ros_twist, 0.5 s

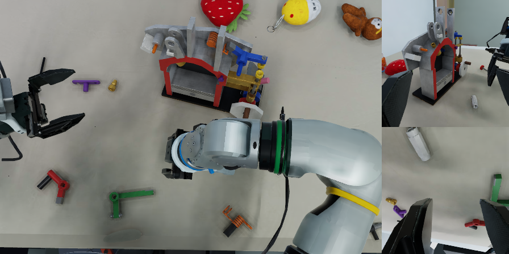R 246 -2 85, 19 39 -90, -98 9 -17, 49. L 326 155 180, 33 -94 12, -94 -33 0, 81. Camera 80 -42 663, 36 0 -93, 0 -100 0

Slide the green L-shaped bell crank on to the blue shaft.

right_twist: {linear: {x: -0.051, y: 0.068, z: -0.020}, angular: {x: -0.37, y: 0.14, z: 0.15}}
right_gripper: {position: 0.050}
left_twist: {linear: {x: 0.000, y: 0.000, z: 0.000}, angular: {x: 0.00, y: 0.00, z: 0.00}}
left_gripper: {position: 0.082}
